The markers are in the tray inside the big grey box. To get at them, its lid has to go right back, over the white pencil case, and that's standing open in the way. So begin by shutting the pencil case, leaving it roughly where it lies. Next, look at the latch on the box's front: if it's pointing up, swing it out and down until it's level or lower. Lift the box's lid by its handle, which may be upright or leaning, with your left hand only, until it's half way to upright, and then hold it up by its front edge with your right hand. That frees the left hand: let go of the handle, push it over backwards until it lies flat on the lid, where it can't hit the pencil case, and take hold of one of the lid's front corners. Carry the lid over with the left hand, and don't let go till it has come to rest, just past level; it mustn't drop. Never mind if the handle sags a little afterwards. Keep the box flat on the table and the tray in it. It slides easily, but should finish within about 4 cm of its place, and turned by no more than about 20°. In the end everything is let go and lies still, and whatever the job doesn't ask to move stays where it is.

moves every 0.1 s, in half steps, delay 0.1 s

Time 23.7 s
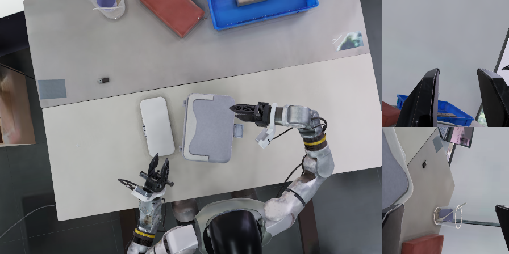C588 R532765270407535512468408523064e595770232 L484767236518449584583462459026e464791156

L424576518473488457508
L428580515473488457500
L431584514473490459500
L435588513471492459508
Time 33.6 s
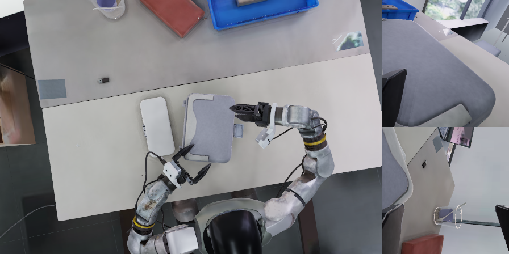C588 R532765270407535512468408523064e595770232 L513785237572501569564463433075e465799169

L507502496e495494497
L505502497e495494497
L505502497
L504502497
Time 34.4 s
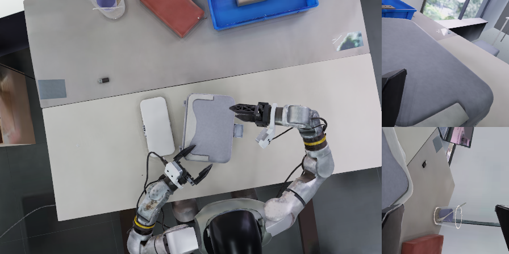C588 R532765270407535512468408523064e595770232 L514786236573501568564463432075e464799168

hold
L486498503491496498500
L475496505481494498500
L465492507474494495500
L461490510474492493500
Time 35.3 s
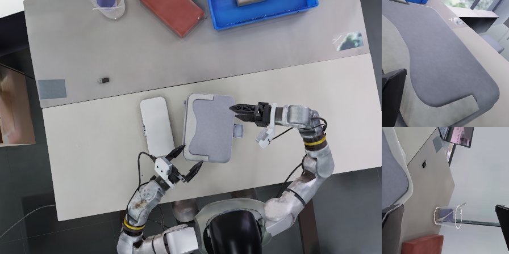C588 R532765270407535512468408523064e595770232 L506785238569514571567449446075e458791169

L483524508482492493500
L489528506483494495500
L493526504487496497500
L495516503491498496500
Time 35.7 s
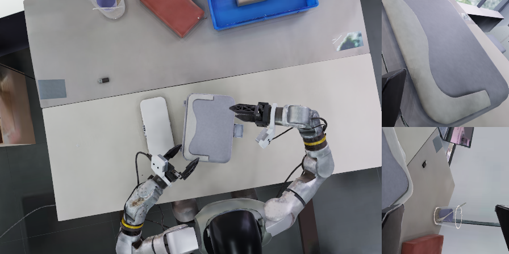C588 R532765270407535512468408523064e595770232 L504789239566520572567442454075e458790169

L500506502
L507502503
L508500500
L514500497
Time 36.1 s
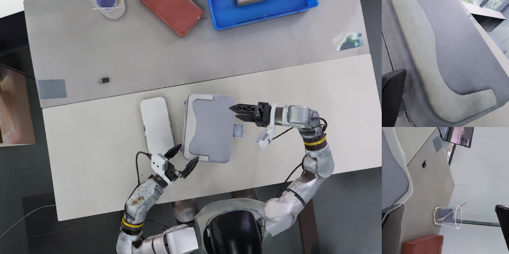C588 R532765270407535512468408523064e595770232 L504790240565521573568440456075e458791169

L518500496
L516500497
L511500496
L505500497
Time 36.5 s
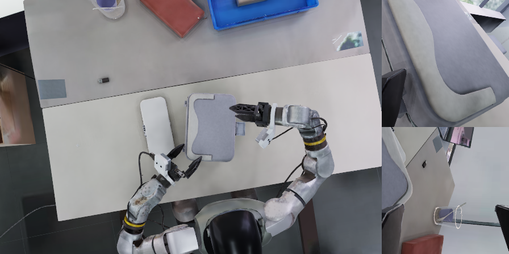C588 R532765270407535512468408523064e595770232 L506790240565521573568441456075e458792170

L504500497
L504500497
hold
hold
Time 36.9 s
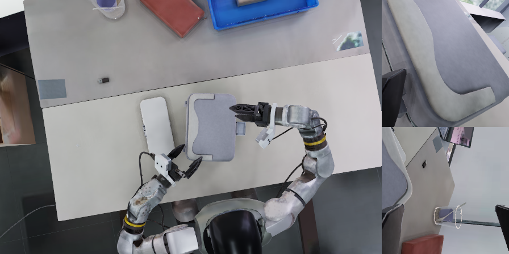C588 R532765270407535512468408523064e595770232 L506790240565521573568440456075e458792170

hold
hold
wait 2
L497496507
L497492515
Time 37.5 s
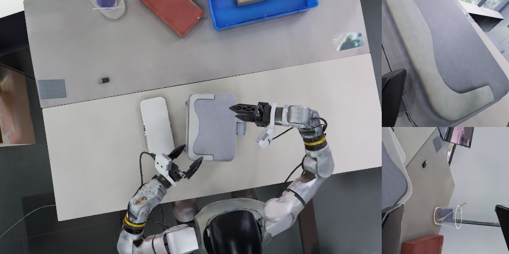C588 R532765270407535512468408523064e595770232 L507790239566521572567440456075e458792170

L500492529
L499494535
L499500535
L500502529
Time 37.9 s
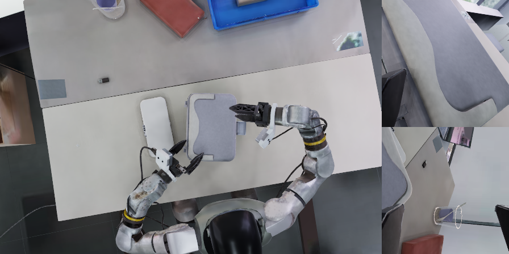C588 R532765270407535512468408523064e595770232 L508789243567521571566440455075e457792175

L498500521
L499500516
L502498518
L504500520
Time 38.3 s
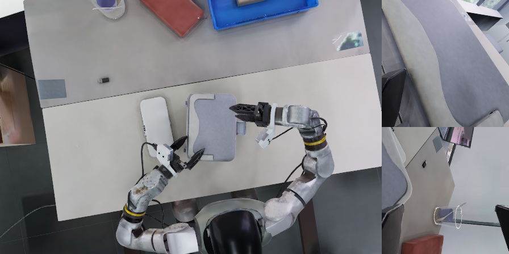C588 R532765270407535512468408523064e595770232 L508789246567521571566439456075e457792179

L501500516
L504502511
L506502509
L506500507
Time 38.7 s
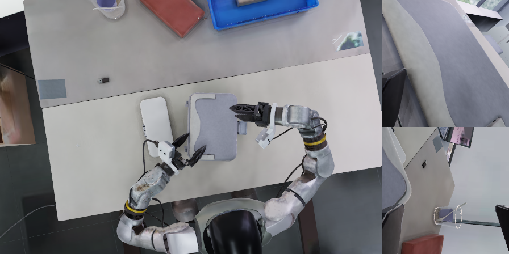C588 R532765270407535512468408523064e595770232 L510789248567521571566439456075e458793181

L501500504
hold
hold
hold
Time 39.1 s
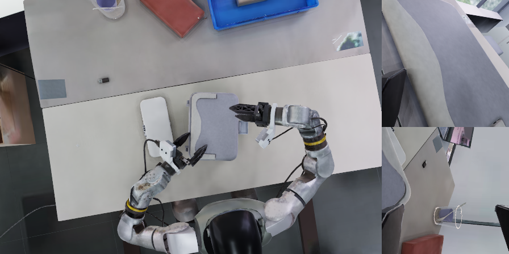C588 R532765270407535512468408523064e595770232 L510789249567521572566439456075e458793182

L500498502
L504494501
L506488501
L508484500
L510478500
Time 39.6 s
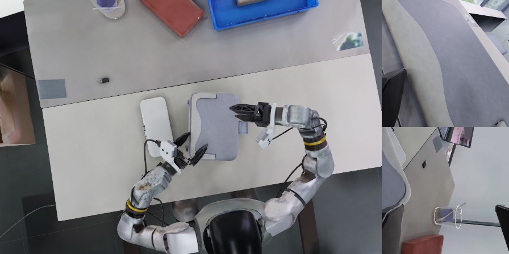C588 R532765270407535512468408523064e595770232 L511789249566522572567440457075e458793182

L508478500
L508478500
L508478500
L506482501
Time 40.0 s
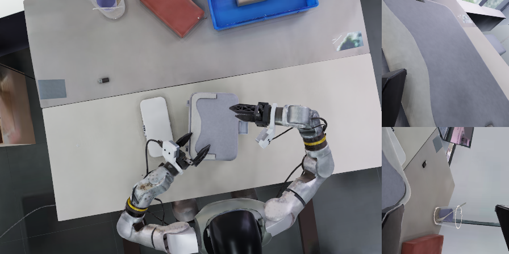C588 R532765270407535512468408523064e595770232 L512786249566522572567440457075e458793184

L502488502
L500492502
L500490502
L500490502
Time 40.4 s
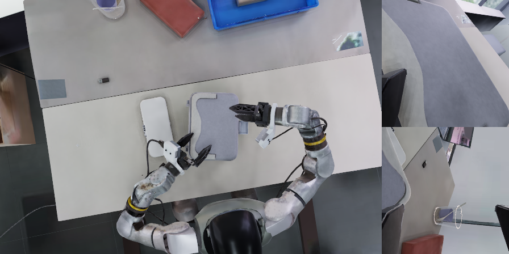C588 R532765270407535512468408523064e595770232 L513785249566522572567440457075e458792185

L498490502
L498494502
L498496502
L498496502
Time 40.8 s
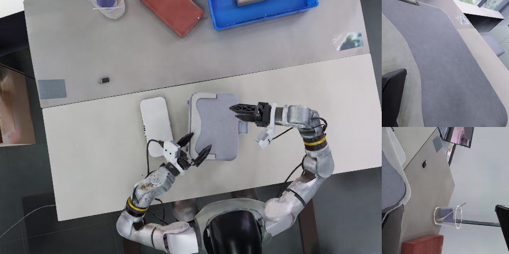C588 R532765270407535512468408523064e595770232 L513785249566521572567440456075e457792185

hold
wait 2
L496504501501498514500
L492510502501498526500
L493516497499498535500
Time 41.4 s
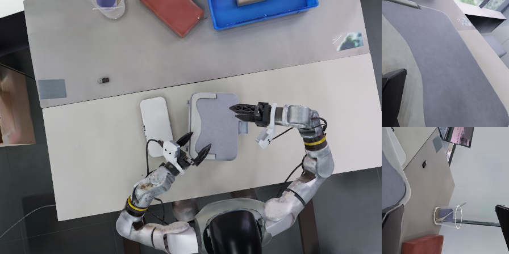C588 R532765270407535512468408523064e595770232 L512784249564523573570443456075e457791186

L495522495497498535500
L494522493497498535500
L494522493495498536500
L497524495496498531500e479436506
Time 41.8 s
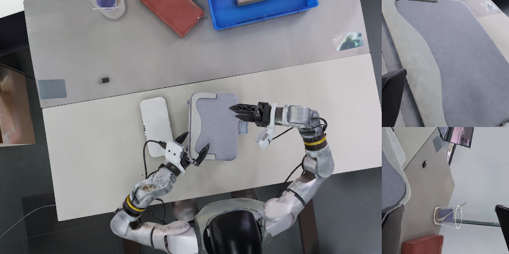C588 R532765270407535512468408523064e595770232 L511786249558534574580458457075e454786188

L501526496495498526500
L505532495494498520500
L503534495495498515500
L504528497497498513500
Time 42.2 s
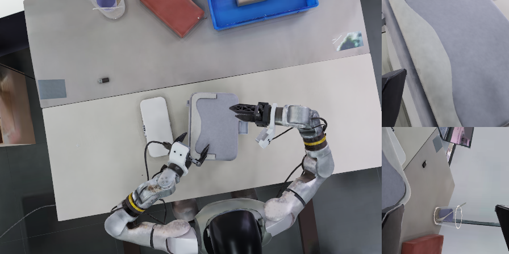C588 R532765270407535512468408523064e595770232 L511790249550544575587473458075e452777189

L505516503500498510500
L509508506501500506500
L508506507
L507508505
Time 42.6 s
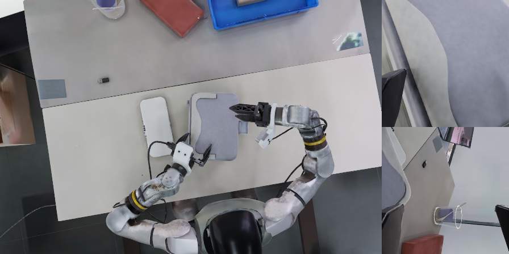C588 R532765270407535512468408523064e595770232 L513792249548547574588475458075e453779192

L507506505
L507506503
L504506499
L502506498
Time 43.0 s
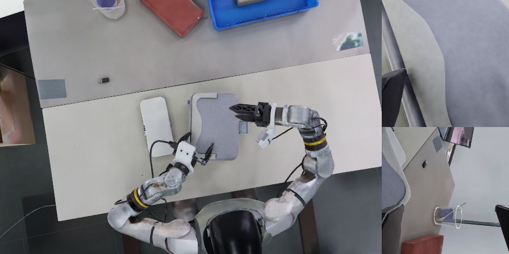C588 R532765270407535512468408523064e595770232 L514792250547547575588476459075e453780194

L502506498
L502506498
L502506498
L502506498
L502504498
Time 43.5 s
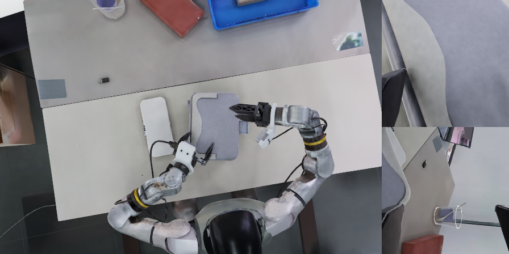C588 R532765270407535512468408523064e595770232 L514793250547547575588476459075e453780194

L502504498
L502504498
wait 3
L502500500
L504498499
L506498499
L508496500
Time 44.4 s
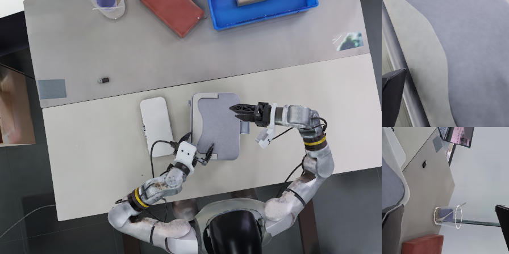C588 R532765270407535512468408523064e595770232 L514793250547547574588477459075e454780195

L508496500
L506496499
hold
L500496502
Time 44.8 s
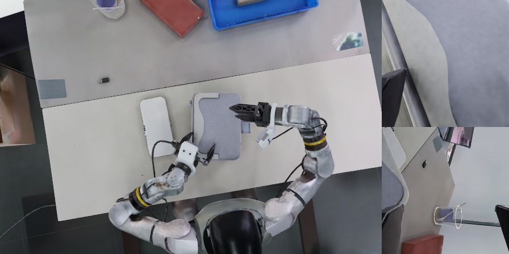C588 R532765270407535512468408523064e595770232 L515793249547548574588478459075e454781196

L500496502
L500496502
L500496502
L500496502
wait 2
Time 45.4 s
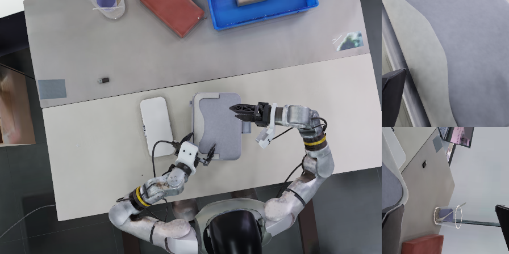C588 R532765270407535512468408523064e595770232 L516793249547548574588477459075e454780196

L498498502
L498498502
L498498502
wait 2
R499530496499498496500
R498560490498496492500
R495572487500496492500
R493566487502494491500
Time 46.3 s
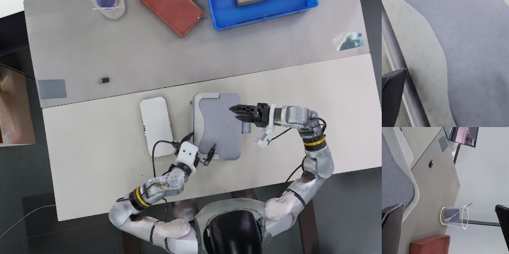C588 R532770269408537511467409525064e596771231 L516793249548548574588477459075e454780196

R494558489502494491500
R494550489503496493500
R496544493501498494500
R496534493501496496500
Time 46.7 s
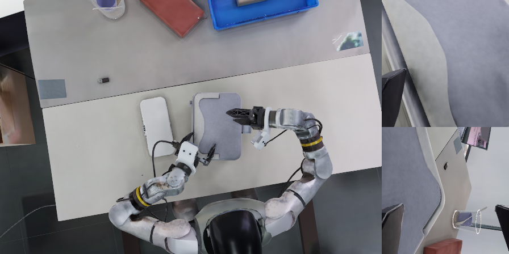C588 R532782267410542509461411524064e596776230 L516793249547548574588476459075e454780196

R497520495
R499520496
R500520498
R498518498
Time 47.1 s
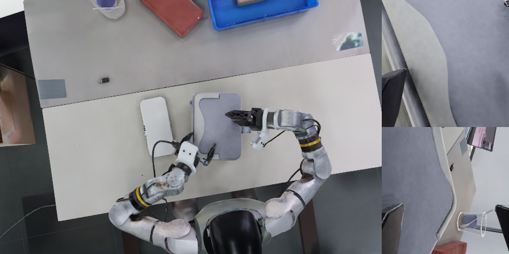C588 R531786267410543508460411523064e596777229 L516793249547548574588476459075e454781196

R498516498
R498514498
R500510498
R500510500
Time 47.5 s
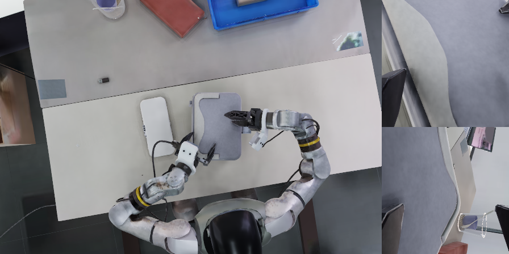C588 R531787267409542508461411522064e596778229 L516793249547547574588477459075e454781196

R502510500 L504498499
R502510498 L508498500
R500510498 L508498500
R500510498 L507502496e499490504
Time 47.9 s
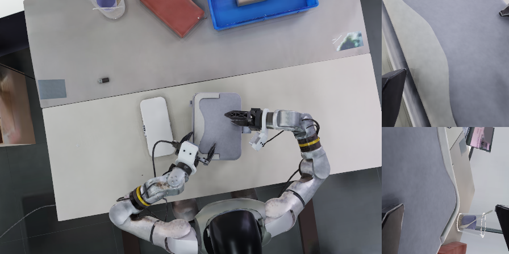C588 R531787267409541508462410522064e596779229 L516792250547547575588477459075e454780196

R502510498 L504502497e496488501
R502508498 L504502497
R500506498 L507502494
R500506498 L505502495
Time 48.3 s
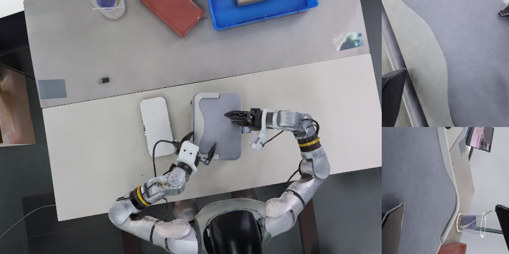C588 R531787267409541508462410522064e596779229 L516792250547547575588477459075e454779196

R500506498 L503500495
R502506498
R502506498
R502506498
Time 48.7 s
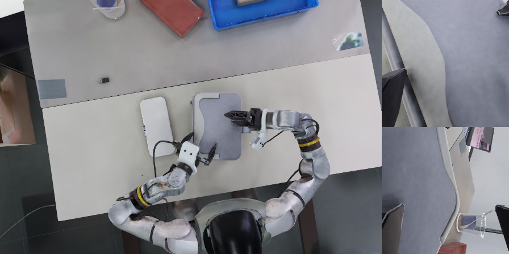C588 R531787267409541508462410522064e596779229 L516792250547547575588477459075e454779196

R502506500
R502506500 L502502500
R502506500 L502504500
R500506498 L506506501
R500506498 L510506500
R500506498 L510506498
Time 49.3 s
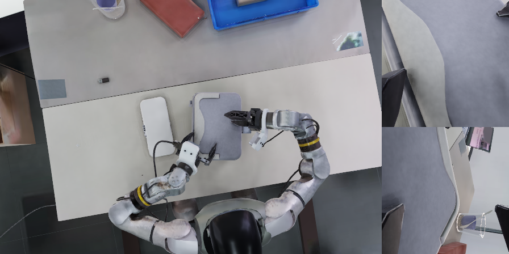C588 R531787267409541508462410522064e596779229 L517792250547547575588477460075e454779197

R502506498 L507506496
R502506500 L505508495
R502506500 L503508495
R502506500 L503504495
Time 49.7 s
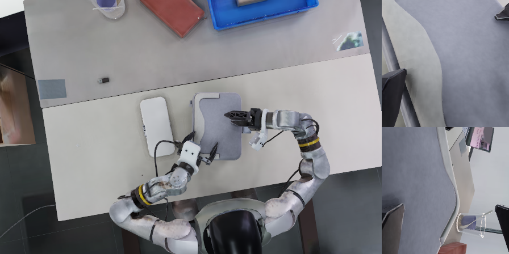C588 R531787267409541508462410522063e596779229 L517792250546546576589477460075e454780198

R502506500 L503500495500502500500
R502506500 L503494495503504495500
R502506500 L503488493505504493500
R502506500 L502482498511504492500
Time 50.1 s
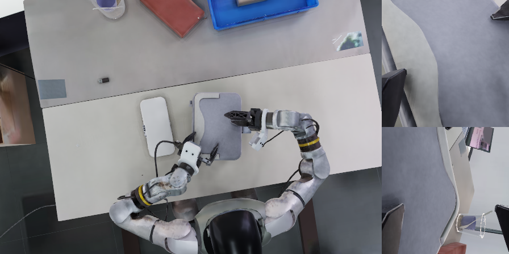C588 R531787266409541508462410522063e595779229 L518792250548546575588476459075e454780197

R502506500 L502476500516502489500
R502506500 L501470504521502485500
R502506500 L501464506525500483500
R502506500 L503462505525500485500
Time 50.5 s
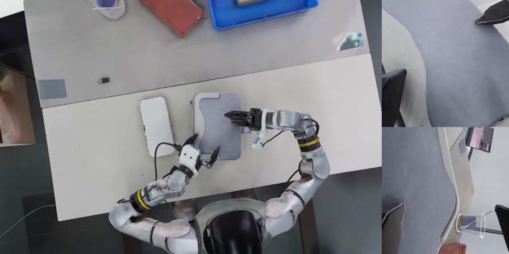C588 R531787266409541508462410522063e595779229 L519790248554537575584471454075e454782193

R502506500 L505464505525500485500
R502506500 L508468500524502487500
R502506500 L510472498523502485500
R502506500 L510476490520504488500
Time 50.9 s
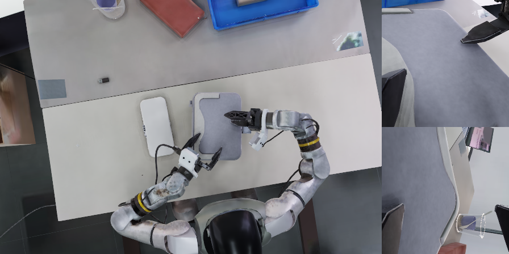C588 R531787266409541508462410522063e595779229 L520786247558525578581469450075e455785190

R502506500 L510482481516504489500
R502506500 L509490474514506491500
R502506500 L507496474512506491500
R502506500 L503496477512506491500
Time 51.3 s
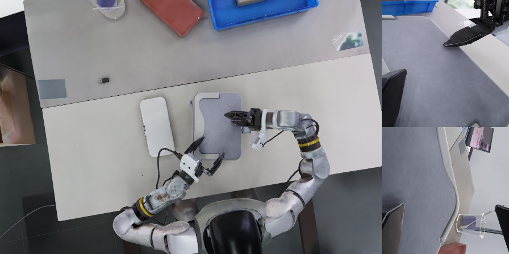C588 R531787266409541508462410522063e595779229 L523785243563514576576466444075e456789185

R502506500 L503494483511504494500
R502506500 L503494487511504496500
R502506500 L503496487509504496500
R502506500 L503500485507502496500
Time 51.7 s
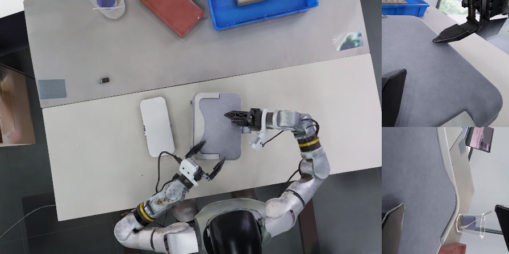C588 R531787266409541508462410522063e595779229 L523785240566508575572466440075e456791180

R502506500 L503502485507502496500
R502506500 L505500485507504496500
R502506500 L504498489505502497500
R502506500 L503498493
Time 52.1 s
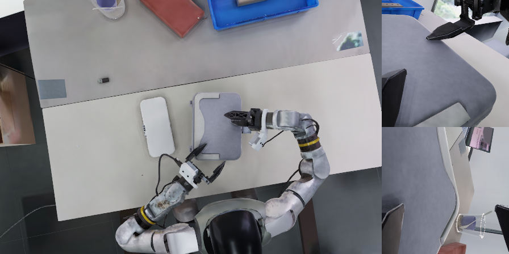C588 R531787266409541508462410522063e595779229 L524786238567505574571466438075e457792177

R502506500 L502498498
R502506500 L502496498
R502506500 L502498498
R502506500
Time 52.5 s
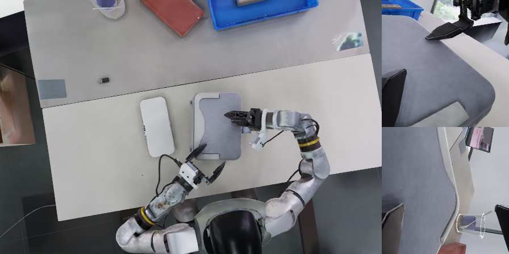C588 R531787266409541508462410522063e595779229 L524786238567504574570466438075e457792176

R502506500
R502506500
R502506500
R502506500
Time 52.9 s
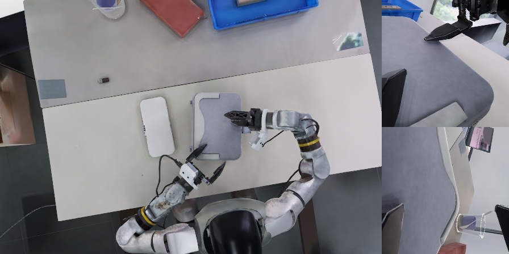C588 R531787266409541508462410522063e595779229 L524786237567503574570466437075e457792177

R502506500 L493502514493492506500
R502506500 L483504528486486511500
R502506500 L481508535479482515500
R502506500 L477512537475478515500
R502506500 L475514538475478515500
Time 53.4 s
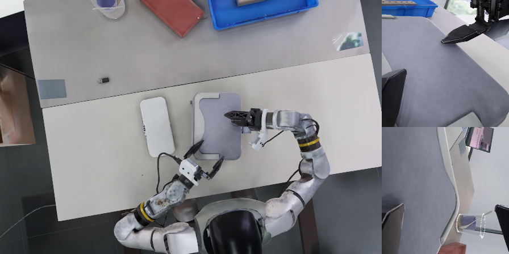C588 R531787266409541508462410522063e595779229 L522786242560512579577468446075e456790182

R502506500 L473518538473476516500
R502506500 L471520539473476516500
R502506500 L474520540473476516500
R502506500 L479528535477480515500
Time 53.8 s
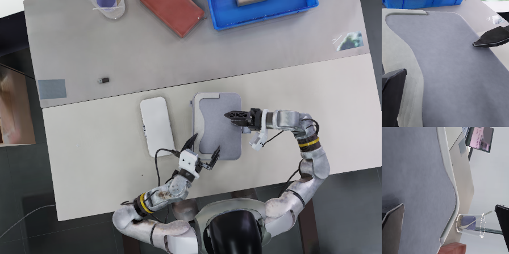C588 R531787266409541508462410522063e595779229 L519786248549525583586469459075e455787191

R502506500 L485534528482484512500
R502506500 L486534521486488509500
R502506500 L490522519491490506500
R502506500 L491516514496494503500
